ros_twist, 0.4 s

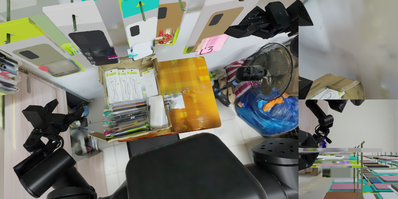R 392 -256 468, -3 100 8, 100 3 0, 8. L 373 347 179, 79 -18 -59, -25 -97 -3, 103. Camera 164 23 813, 21 -4 -98, -20 -98 0

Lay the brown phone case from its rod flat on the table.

right_twist: {linear: {x: -0.055, y: 0.000, z: 0.000}, angular: {x: -0.01, y: 0.00, z: -0.01}}
right_gripper: {position: 0.000}
left_twist: {linear: {x: 0.000, y: 0.000, z: 0.000}, angular: {x: 0.00, y: 0.00, z: 0.00}}
left_gripper: {position: 0.103}
